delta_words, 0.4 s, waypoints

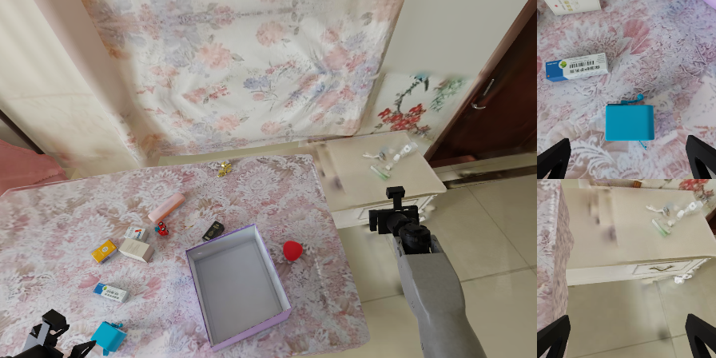R 364 739 423, 10 64 77, 99 -16 0, 89. L -500 776 85, 22 82 53, 91 2 -42, 89. Base. Camera 936, -1 80 60, 100 2 0

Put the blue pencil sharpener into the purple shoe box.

R right 0 L left 8 down 31 near 11 tipnear 1 B500500500
